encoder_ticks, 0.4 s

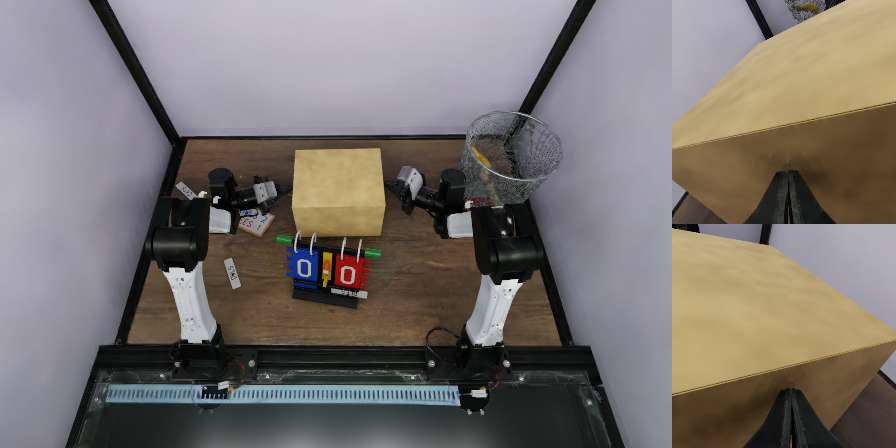R joints 5 112 51 47 -51 -27, 449 -130 140, 53 83 -17, 84 -48 26, 0. L joints -2 121 57 51 68 38, 446 144 128, 34 -93 -11, -86 -27 -43, 0. Camera -172 3 959, 52 1 -86, 0 -100 -1
2108,3325,2625,2584,1465,1738,0,2025,3427,2692,2625,2820,2476,0

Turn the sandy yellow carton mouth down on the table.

2113,3339,2602,2628,1448,1730,0,2021,3426,2682,2649,2833,2484,0
